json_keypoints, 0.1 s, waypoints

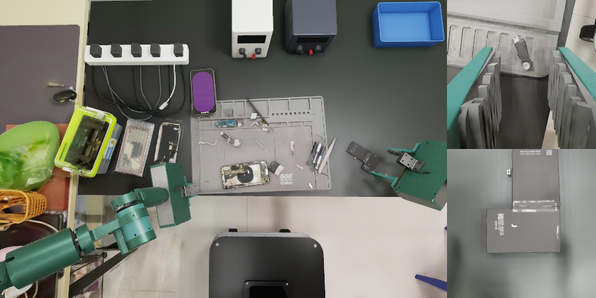R 482 -279 72, 27 39 -88, 82 -57 0, 71. L 404 259 20, 5 -28 -96, -98 -20 0, 21. Camera 421 140 814, 13 3 -99, 1 -100 -3
{"right": {"points": [449.8, -325.8, 177.9, 444.3, -253.4, 72.1, 519.2, -305.1, 72.0]}, "left": {"points": [397.5, 292.4, 135.4, 383.6, 255.2, 20.3, 424.0, 263.3, 20.2]}}

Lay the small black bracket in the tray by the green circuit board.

{"right": {"points": [447.9, -326.1, 174.4, 441.5, -253.7, 68.6, 516.9, -305.8, 68.0]}, "left": {"points": [398.0, 292.9, 131.3, 384.1, 255.4, 16.4, 423.5, 263.1, 16.1]}}
